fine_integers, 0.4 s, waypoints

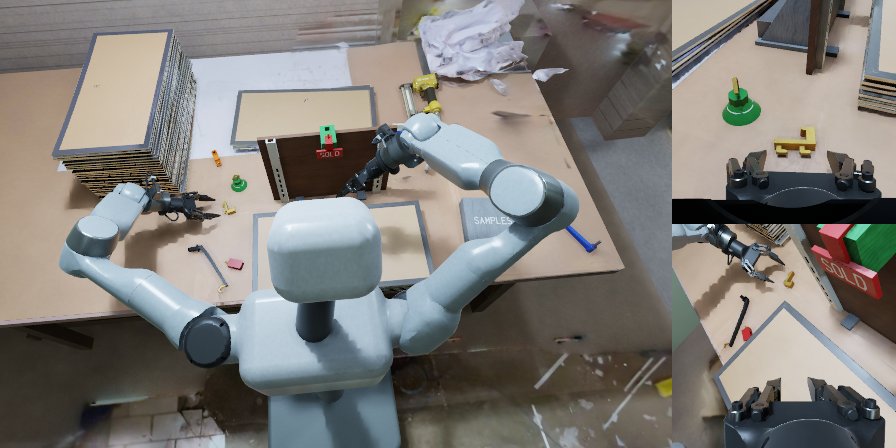R 417 -96 265, -2 66 -76, 70 -53 -48, 32. L 550 343 36, 24 -73 -64, -95 -31 0, 71. Camera -193 -37 1215, 47 -3 -88, -9 -100 -1
41661,-9617,26527,-22657,-9425,-3280,3201,54958,34348,3581,19972,-14447,9313,7125

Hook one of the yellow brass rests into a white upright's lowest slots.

41635,-9626,26516,-22674,-9424,-3279,3219,56019,31349,917,19883,-14520,9278,7003
